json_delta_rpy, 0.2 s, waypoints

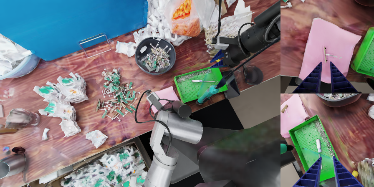R 293 -173 129, 7 41 -91, 85 -50 -16, 28. L 193 101 52, 27 -15 -95, 30 -92 23, 21. Camera 184 236 713, 18 -8 -98, -39 -92 0

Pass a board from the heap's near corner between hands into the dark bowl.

{"right": {"position": {"x": 0.1, "y": 0.2, "z": 0.1}, "grip": 0.29}, "left": {"position": {"x": 0.3, "y": 29.0, "z": 20.9}, "rotation": {"roll": 1.5, "pitch": 0.8, "yaw": -7.9}, "grip": 0.22}}
